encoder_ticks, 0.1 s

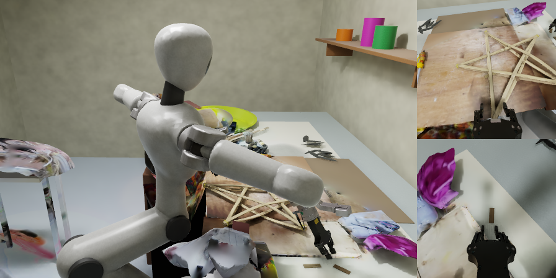R joints 72 58 -106 -98 140 -37 -76, 413 -410 33, 23 -54 -81, -93 -37 -2, 30. L joints -60 87 89 -133 -83 35 18, 320 220 110, 43 -31 -85, -57 -82 1, 59. Camera -434 -1036 818, 46 82 -35, 87 -49 0
2873,2706,839,936,3638,1630,1179,30,1367,3033,3066,533,1099,2450,2250,59

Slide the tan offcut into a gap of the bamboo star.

2908,2700,796,936,3642,1600,1162,30,1367,3033,3066,533,1099,2450,2250,60
